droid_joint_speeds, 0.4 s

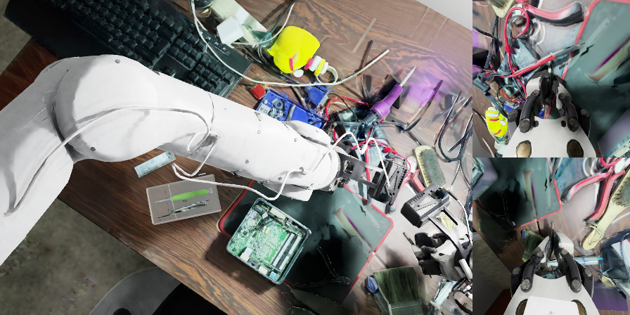R joints -25 -39 16 -82 -17 -35 63, 429 -218 56, -1 38 -92, 90 -40 -18, 7. L joints -1 -90 43 -64 11 1 -20, 491 -51 10, 36 -36 -86, -93 -20 -31, 6. Camera 221 20 894, 20 13 -97, 54 -84 0

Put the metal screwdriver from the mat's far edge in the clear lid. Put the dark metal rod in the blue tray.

[0.00, 0.00, 0.00, 0.00, 0.00, 0.00, 0.00, 1.00, -0.04, 0.03, 0.00, -0.06, -0.01, 0.01, -0.01, 1.00]
